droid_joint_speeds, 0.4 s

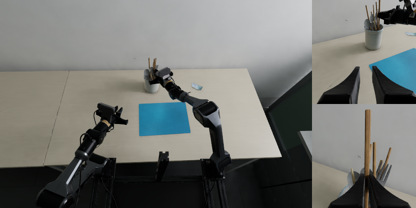R joints 30 128 -87 -2 -29 4, 545 24 202, 85 51 -14, 51 -86 -6, 5. L joints -20 42 -23 -3 11 4, 247 214 246, 86 -31 -42, -34 -94 0, 19. Camera -188 39 1046, 51 -2 -86, 0 -100 2

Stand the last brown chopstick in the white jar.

[0.00, 0.03, 0.01, 0.00, -0.04, 0.00, 1.00, 0.00, 0.00, 0.00, 0.00, 0.00, 0.00, 0.81]
